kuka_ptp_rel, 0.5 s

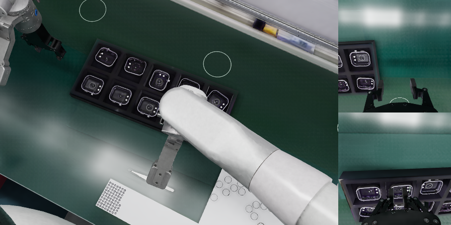R joints 77 26 -105 -95 -30 -20 61, 379 -24 67, 12 10 -99, -16 98 8, 16. L joints -83 62 100 -94 25 -51 -63, 390 325 127, 1 -1 -100, -9 100 -1, 49. Camera 171 -111 953, 25 13 -96, 46 -89 0

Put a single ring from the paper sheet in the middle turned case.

R: PTP_REL {A1 -3.24, A2 -19.94, A3 2.97, A4 15.42, A5 -0.30, A6 6.95, A7 0.59}
R: GRIP(11.7)
L: PTP_REL {A1 -3.53, A2 -0.19, A3 4.48, A4 -0.18, A5 0.15, A6 0.67, A7 2.03}
L: GRIP(49.4)
